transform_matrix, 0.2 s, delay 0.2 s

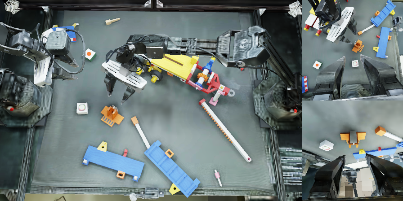R -13 122 98, -42 28 -87, -54 -84 -1, 43. L -1 226 269, -1 -61 -79, -100 0 1, 32. Camera -362 5 993, 35 0 -93, 1 -100 0
right matrix: 0.731 -0.542 -0.415 -0.013 -0.467 -0.840 0.275 0.122 -0.498 -0.007 -0.867 0.098; gripper: 0.043
left matrix: 0.009 -1.000 -0.006 -0.001 -0.792 -0.003 -0.611 0.226 0.611 0.010 -0.792 0.269; gripper: 0.032

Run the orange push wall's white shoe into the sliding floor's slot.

right matrix: 0.727 -0.548 -0.414 -0.020 -0.482 -0.836 0.260 0.128 -0.489 0.011 -0.872 0.083; gripper: 0.044
left matrix: 0.010 -1.000 -0.007 -0.001 -0.797 -0.004 -0.604 0.223 0.604 0.012 -0.797 0.266
